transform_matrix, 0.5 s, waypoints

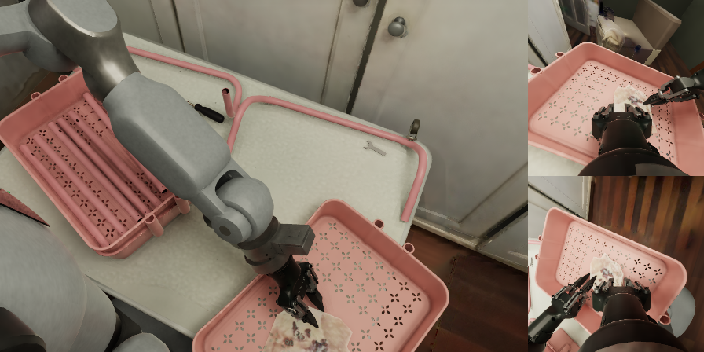R 167 -311 27, 32 9 -94, -90 -27 -33, 31. L 265 -280 25, -7 -62 -78, -96 -18 23, 32. Camera 103 -266 833, 38 26 -89, 57 -82 0
right matrix: 0.281 -0.904 0.321 0.167 -0.960 -0.266 0.092 -0.311 0.003 -0.334 -0.942 0.027; gripper: 0.031
left matrix: 0.280 -0.957 -0.069 0.265 -0.760 -0.177 -0.625 -0.280 0.586 0.228 -0.778 0.025; gripper: 0.032

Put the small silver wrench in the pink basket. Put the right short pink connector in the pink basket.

right matrix: 0.297 -0.897 0.328 0.174 -0.955 -0.284 0.090 -0.306 0.013 -0.340 -0.940 0.094; gripper: 0.030
left matrix: 0.301 -0.952 -0.055 0.280 -0.760 -0.205 -0.616 -0.266 0.576 0.227 -0.786 0.081; gripper: 0.030
